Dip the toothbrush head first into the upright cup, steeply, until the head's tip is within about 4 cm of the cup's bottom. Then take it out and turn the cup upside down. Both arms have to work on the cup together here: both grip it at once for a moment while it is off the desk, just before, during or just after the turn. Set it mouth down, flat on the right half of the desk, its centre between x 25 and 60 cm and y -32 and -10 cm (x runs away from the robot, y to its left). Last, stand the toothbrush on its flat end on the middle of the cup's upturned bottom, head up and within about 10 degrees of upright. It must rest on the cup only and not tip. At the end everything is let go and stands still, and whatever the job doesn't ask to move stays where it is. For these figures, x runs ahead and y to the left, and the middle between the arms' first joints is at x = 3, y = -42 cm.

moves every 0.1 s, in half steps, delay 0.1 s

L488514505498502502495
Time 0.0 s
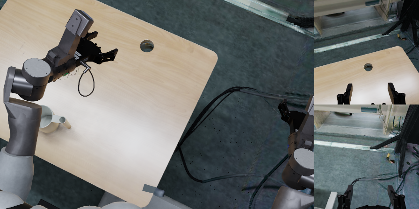C573 R604770335523557579596502470070e557733209 L466741371553558562575501434071e412730256

L479528508498502504495
L448568522487510517491
L426602534474520528493
L403608544473524534490
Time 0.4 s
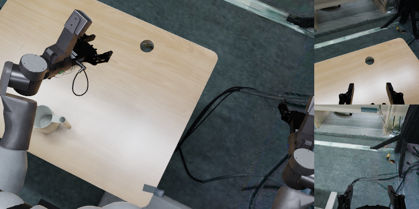C573 R604770335523557579596502470070e557733209 L458754374552568551569502428061e405726263

L397604540476524532493
L390606533478522530491
L388606525480520530494
L393604519482520528495
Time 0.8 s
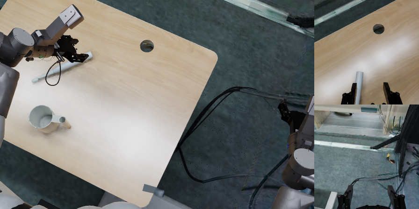C573 R604770335523557579596502470070e557733209 L437775381542585531555503416050e396715279

L401604514482522528500
L439578511487514517500
L477550510495504508500
L498524506
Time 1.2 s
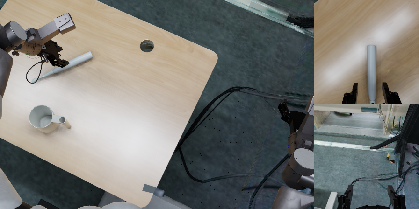C573 R604770335523557579596502470070e557733209 L424791383533592520546503411048e397711289

L504510502e501494508
Le494492506
L496498500
hold
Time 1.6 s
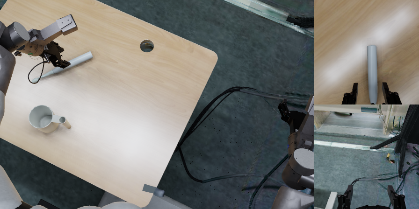C573 R604770335523557579596502470070e557733209 L425793383533592520545503411048e398710290

hold
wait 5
L504510498
L507520493
L515540493
